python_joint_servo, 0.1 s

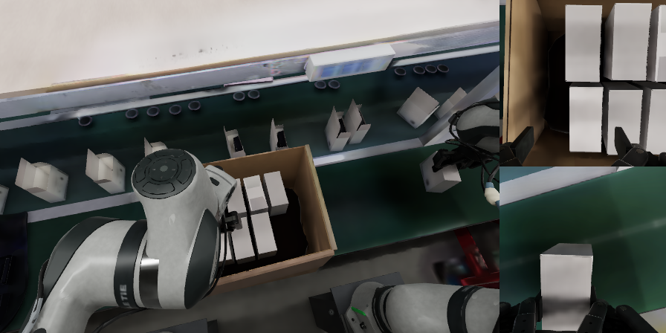R joints -18 -3 -26 -143 -3 140 -25, 332 -629 162, -1 0 -100, -30 -96 0, 49. L joints 0 -47 -36 -158 -29 114 -14, 260 109 261, 0 0 -100, 0 -100 0, 89. Camera 127 42 852, 44 -9 -89, -21 -98 0
right.servo_j([-0.317, -0.053, -0.448, -2.498, -0.048, 2.440, -0.439])
right.gripper.move(0.049)
left.servo_j([0.005, -0.820, -0.633, -2.750, -0.498, 1.987, -0.251])
left.gripper.move(0.089)

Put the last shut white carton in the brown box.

right.servo_j([-0.297, -0.178, -0.401, -2.572, -0.105, 2.394, -0.325])
right.gripper.move(0.048)
left.servo_j([0.019, -0.835, -0.597, -2.724, -0.462, 1.938, -0.236])
